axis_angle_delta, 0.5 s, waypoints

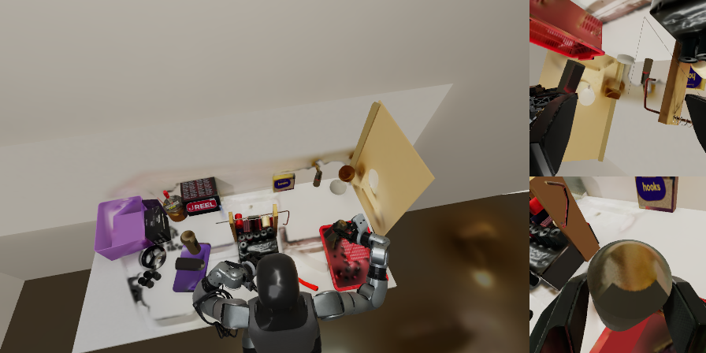R 294 -266 215, 65 64 -41, 58 -76 -28, 45. L 196 33 201, 50 -65 -57, 67 71 -21, 81. Camera -132 45 1238, 56 -3 -83, -8 -100 -2

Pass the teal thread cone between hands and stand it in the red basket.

right position: -0.1 -7.4 -7.7; rotation: -0.77 0.04 -0.63 24.0; gripper: 0.0
left position: -0.1 0.0 0.0; rotation: -0.97 0.22 -0.13 0.6; gripper: 8.2
